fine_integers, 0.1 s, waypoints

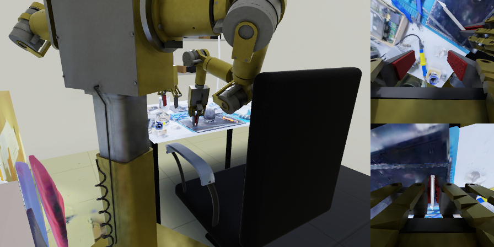R 490 -12 30, 20 21 -96, -72 69 0, 6. L 435 102 118, 12 0 -99, -7 -100 0, 63. Camera -509 -525 384, 83 47 -31, 50 -87 0
49034,-1221,3016,-11222,26332,1652,638,43540,10196,11793,31342,-1028,1838,6327

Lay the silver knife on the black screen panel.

48995,-1233,2603,-11260,26308,1621,2048,42616,9373,10941,30334,-6652,2071,6425
